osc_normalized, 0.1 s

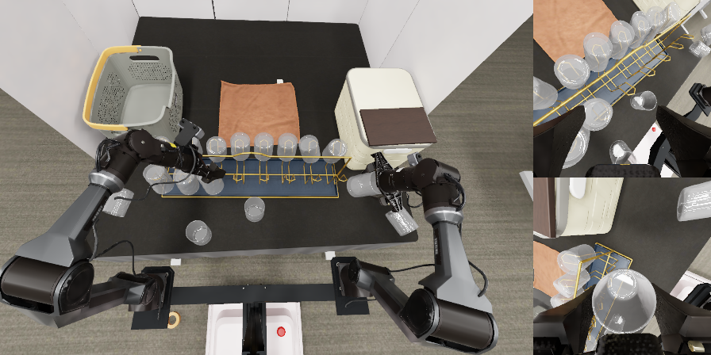R 244 -347 222, 32 9 -94, -89 -30 -33, 67. L 308 119 244, 20 -53 -82, -67 -69 28, 97. Camera 0 0 850, 40 -6 -92, -5 -100 4

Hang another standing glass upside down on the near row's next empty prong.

[0.025, 0.073, 0.027, 0.077, -0.027, 0.020, -0.13, 0.002, -0.004, 0.013, -0.048, 0.052, 0.050, -0.95]
